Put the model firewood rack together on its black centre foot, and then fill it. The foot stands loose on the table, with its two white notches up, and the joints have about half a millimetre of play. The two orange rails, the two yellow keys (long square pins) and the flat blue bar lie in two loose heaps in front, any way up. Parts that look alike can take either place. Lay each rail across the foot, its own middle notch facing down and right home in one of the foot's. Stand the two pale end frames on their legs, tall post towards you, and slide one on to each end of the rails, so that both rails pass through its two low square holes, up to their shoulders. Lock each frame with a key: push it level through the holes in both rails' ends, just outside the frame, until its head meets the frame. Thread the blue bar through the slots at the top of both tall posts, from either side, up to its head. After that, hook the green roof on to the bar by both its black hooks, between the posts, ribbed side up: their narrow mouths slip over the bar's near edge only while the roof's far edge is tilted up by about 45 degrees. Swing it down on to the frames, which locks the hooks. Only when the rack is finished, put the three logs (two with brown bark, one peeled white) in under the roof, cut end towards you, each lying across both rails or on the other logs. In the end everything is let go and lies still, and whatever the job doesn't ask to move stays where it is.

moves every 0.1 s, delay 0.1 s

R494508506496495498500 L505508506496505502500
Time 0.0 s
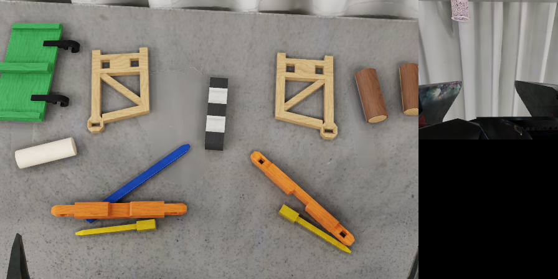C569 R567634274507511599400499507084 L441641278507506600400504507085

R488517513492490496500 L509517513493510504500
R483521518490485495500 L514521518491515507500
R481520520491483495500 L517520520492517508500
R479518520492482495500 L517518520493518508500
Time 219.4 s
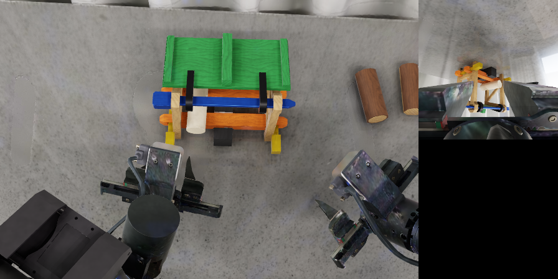C569 R544680302450569553428501431047 L485697316522546586403498526036

R520506508507512502500 L482492491496514503500
R521505510508512502500 L482494490495514503500
R525509512508514503500 L477493487494517504500
R521508509506512502500 L479493491495513503500
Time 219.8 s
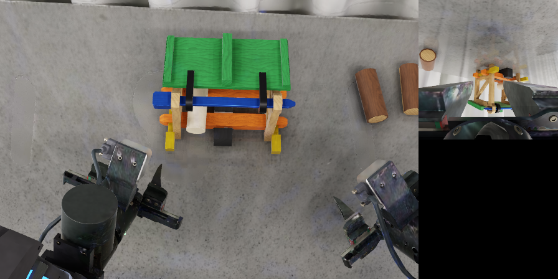C569 R553684304457562566418504443048 L475693312534552578410496542036

R521505513507512502500 L481495489495514503500
R525508517508514503500 L478494485493517503500
R522507513506512502500 L480494489495513503500
R522505518508513502500 L481495488494515503500
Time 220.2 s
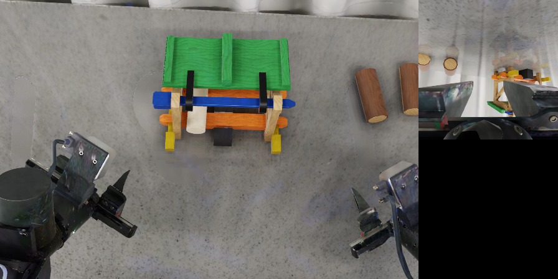C569 R561688307466556576410504457048 L465689309544559568417496556036

R525508523508514503500 L478492487494517503500
R522507518506513502500 L480492490495513502500
R521505520506512502500 L483494487495514502500
R523508524507513503500 L480493486494516502500
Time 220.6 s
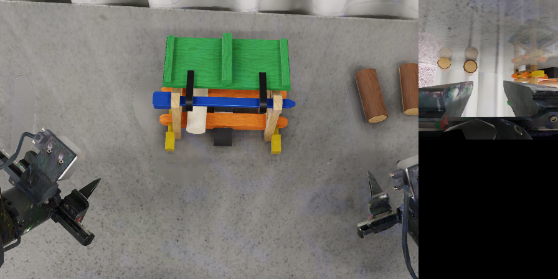C569 R568691314476549584405505471048 L456686305551565556428497569036

R523508522506513503500 L480492489495514502500
R522508523506513503500 L493496491497510501500
R522508526506513503500 L502499494498505500500
R522509525505512503500 L503498499
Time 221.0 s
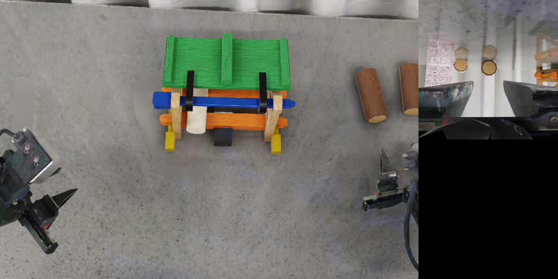C569 R576694323487541590401503485048 L449685302556569546437499578036

R514505515503508502500 L502497501
R512505511503507501500 L502497501
R512505512503507501500 L502497501
R512506512502507501500 L502497501
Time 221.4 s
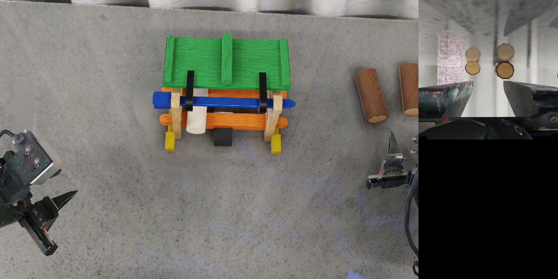C569 R581697330495536593400501494048 L449685302556569545438499578036

R509504509502506501500 L502498501
R507505506501505501500
R506505505501504501500
R506504505501504501500
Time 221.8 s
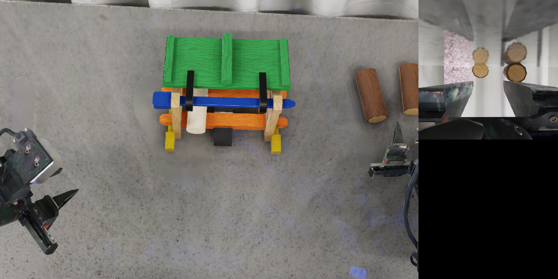C569 R584698333500534594400500500048 L450684302557569545438500578036

R506504505501504501500
R506504505501504501500
R505504503501504501500
R504503501500503501500
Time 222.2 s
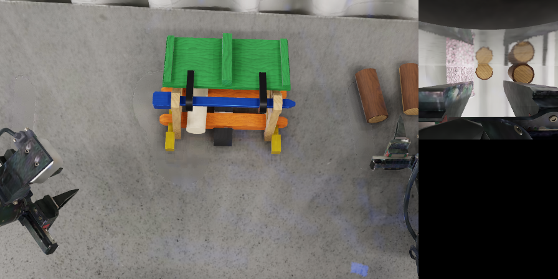C569 R586698336502532595400499503048 L450684302557569545438500579036

R502502500
R502502499
R502503498
R501503498
R502503498
R501502499
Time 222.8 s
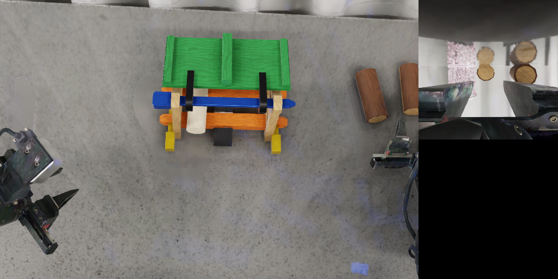C569 R586699336503532595400499504048 L450684302557569545438500579036

hold
hold
hold
hold
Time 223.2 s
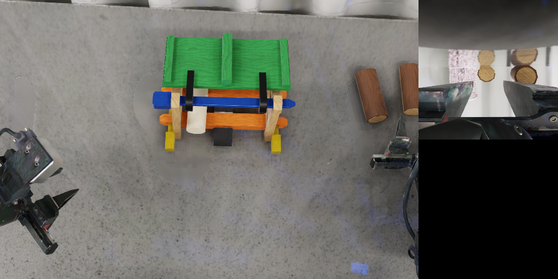C569 R586699336504533594400499505048 L450684302557569545438500579036

hold
R500502506
R501505510
R500506511
R500506506
R500505505
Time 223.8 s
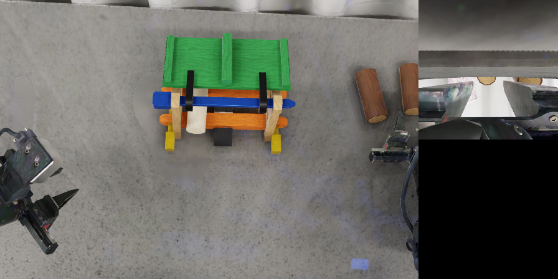C569 R587700339504532595400499505048 L450684302557569545438500578036

R501505505
R500505506
R500505507
R500505507
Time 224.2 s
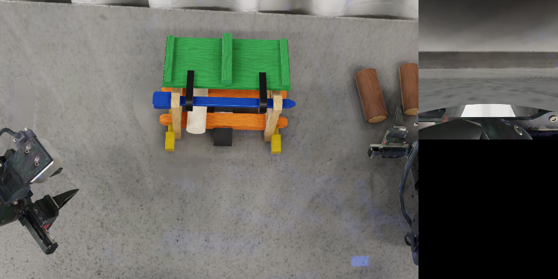C569 R587702341504532595400499505048 L450684302557569545438500578036

R500504504
R500503501
R500502500
hold
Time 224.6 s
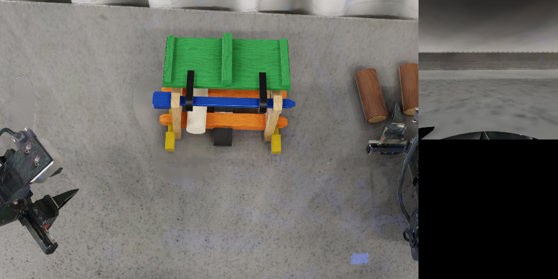C569 R587702343504532595400499505048 L450684302557569545438500578036

hold
hold
hold
hold
R500500500500500500460
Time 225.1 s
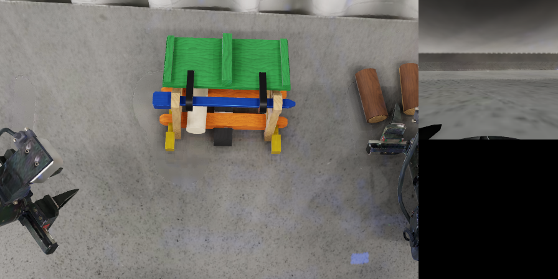C569 R587703343504532594400499505048 L450684302557569545438500578036

R500500500500500500460
R500500500500500500465
R500500500500500500468
R500500500500500500468
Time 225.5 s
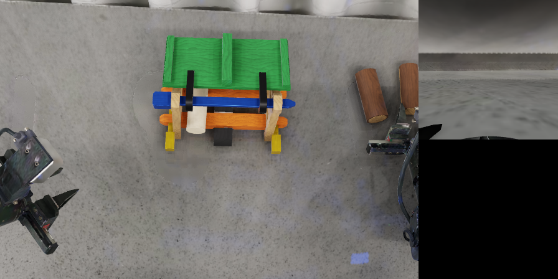C569 R587703343504532594400499505032 L450684302557569545438500578036

R500500500500500500468
R499489498
R498478495
R490467486
R483461478500500499490
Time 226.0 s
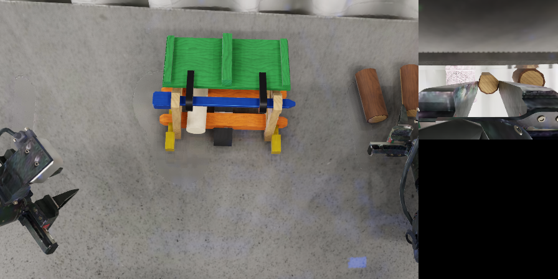C569 R586699340504534594400498505032 L450684302557569545438500578036

R479466474
R478472476501499500490
R478477476500500500490
R488482487
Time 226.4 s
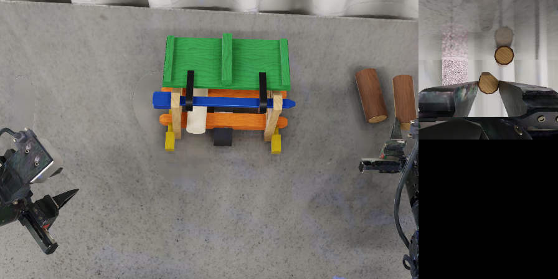C569 R578689330504537593400499504032 L450684302557569545438500578036

R486483487
R482485480500500500490
R476481476
R484485488
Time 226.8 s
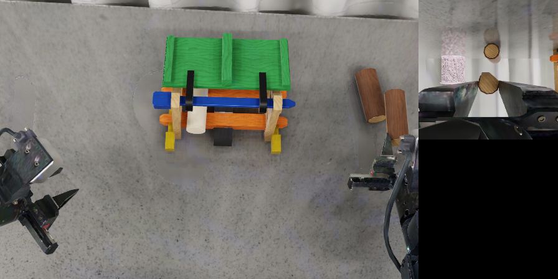C569 R572685322504539592400499505032 L450684302557569545438500578036

R484489488501501500490
R479489483
R470489478500500500490
R469491481500500500490
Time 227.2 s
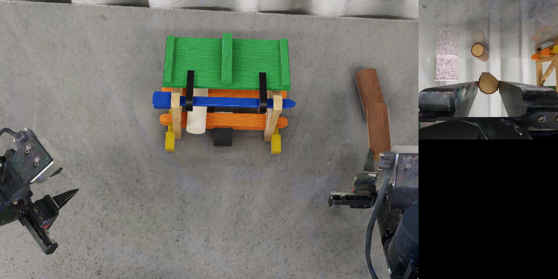C569 R563683315504541591400499504032 L450684302557569545438500578036

R470494483500501500490
R468496484500501501490
R481496490
R480498494500502501490
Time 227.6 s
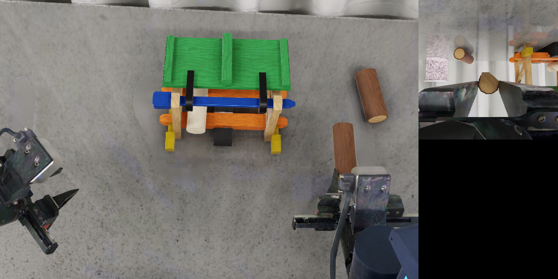C569 R551682308502543590400499503032 L450684302557569545438500578036

R474500493
R463502491499500500490
R479501495
R481502498499502500490
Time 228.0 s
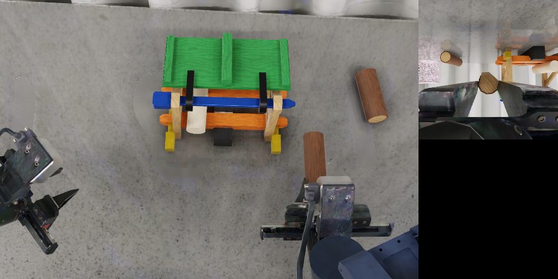C569 R540684305502545589400499503032 L450684302557569545438500578036

R473502499
R462504498499501501490
R479502498
R481503500
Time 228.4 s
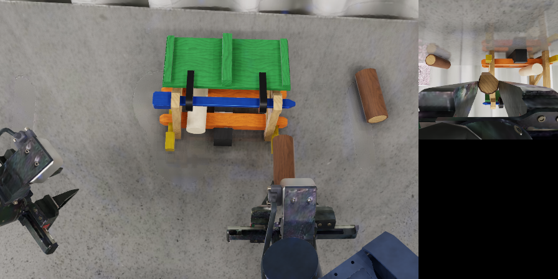C569 R529685304502546589400499503032 L450684302557569545438500578036

R474503503499502500490
R465504503
R478504501
R485503502498502499490
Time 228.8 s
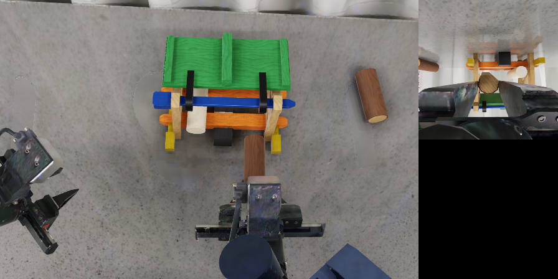C569 R518687305502547588400498503032 L450684302557569545438500578036

R486501505
R484500505
R487500503
R491500503
